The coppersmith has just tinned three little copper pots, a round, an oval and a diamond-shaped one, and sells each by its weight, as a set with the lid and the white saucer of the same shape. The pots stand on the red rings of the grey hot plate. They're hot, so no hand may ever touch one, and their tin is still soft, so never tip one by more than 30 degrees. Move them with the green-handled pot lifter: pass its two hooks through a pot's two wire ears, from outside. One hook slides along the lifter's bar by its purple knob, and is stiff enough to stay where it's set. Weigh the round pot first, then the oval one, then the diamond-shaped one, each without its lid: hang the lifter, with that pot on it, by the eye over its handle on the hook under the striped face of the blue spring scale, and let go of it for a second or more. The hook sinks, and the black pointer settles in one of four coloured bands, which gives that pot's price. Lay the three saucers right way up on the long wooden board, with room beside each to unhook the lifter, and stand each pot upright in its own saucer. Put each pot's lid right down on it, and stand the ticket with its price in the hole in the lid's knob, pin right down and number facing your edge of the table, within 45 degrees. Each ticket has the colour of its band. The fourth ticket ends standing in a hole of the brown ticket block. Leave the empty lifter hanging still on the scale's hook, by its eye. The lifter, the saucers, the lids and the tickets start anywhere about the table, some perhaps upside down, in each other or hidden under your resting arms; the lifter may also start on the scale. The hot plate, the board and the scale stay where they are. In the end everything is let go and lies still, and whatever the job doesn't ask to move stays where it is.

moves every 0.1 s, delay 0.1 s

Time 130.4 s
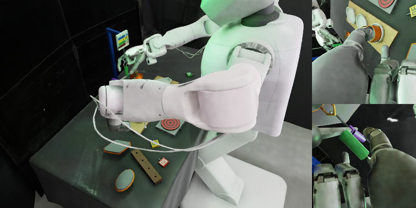C543 R459674502467556424592500461048e575636548 L475658407558564550433573485032e533582342

R500504499501499500460
R500501500501499500460
R500500500500500500484
R500500500500500500487
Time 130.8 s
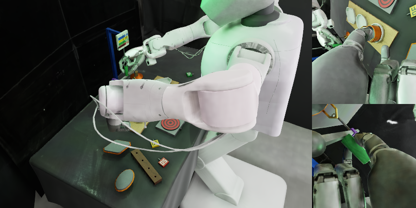C543 R459676502468556424593500462016e574636548 L475658407558564550433573485032e533582342

R500501500500500500487
R500501500500500500487
R500494500
R500487500
R500482500
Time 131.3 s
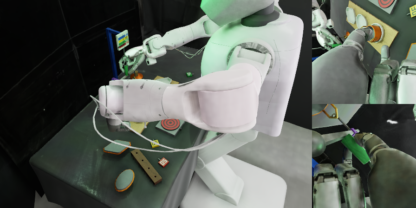C543 R459674502468556424592500462016e575635548 L475658407558564550433573485032e533582342

R500480500
R500480501
R500480501
R500484500
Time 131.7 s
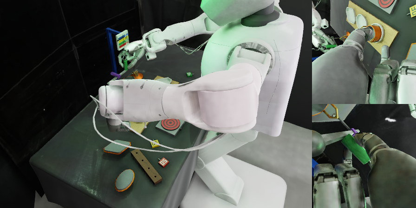C543 R459666502468556424592500462016e576632550 L475658407558564550433573485032e533582342

R500487500
R503490498499502500490
R506492496499504501490
R508495495500506501490
